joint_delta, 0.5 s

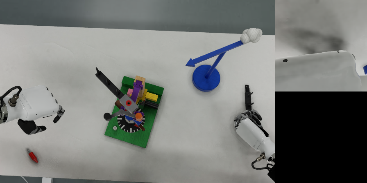R joints 6 -37 66 72 140 -38 -6, 424 -359 7, 62 -21 -75, 32 95 -1, 31, tips -42 128 184, -42 178 195, -48 131 147, -67 136 137, -87 143 129. L joints -101 75 8 -103 93 -33 -28, 316 243 226, -33 -10 -94, 68 -72 -16, 24, tips 18 112 196, 17 171 199, 28 130 154, 49 134 148, 71 139 144. Camera 195 9 956, 30 2 -96, 6 -100 0

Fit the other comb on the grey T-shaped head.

R502499499503503504508469t500505498i499495500 L500500500500500500500507t500501500i500499500m500500500
